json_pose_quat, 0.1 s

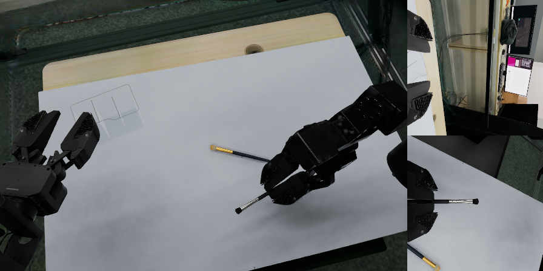R 303 -128 100, -15 51 -85, 95 32 3, 6. L 463 189 222, 89 -37 -26, -34 -93 14, 43. Camera 169 34 718, 40 -9 -91, -22 -98 0
{"right": {"position": [0.303, -0.128, 0.100], "rotation": [0.217, -0.557, -0.783, -0.170], "gripper": 0.006}, "left": {"position": [0.463, 0.189, 0.222], "rotation": [0.163, 0.789, -0.097, 0.585], "gripper": 0.043}}

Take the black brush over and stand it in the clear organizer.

{"right": {"position": [0.341, -0.102, 0.144], "rotation": [0.266, -0.602, -0.708, -0.256], "gripper": 0.000}, "left": {"position": [0.445, 0.155, 0.220], "rotation": [0.266, 0.772, -0.135, 0.562], "gripper": 0.041}}
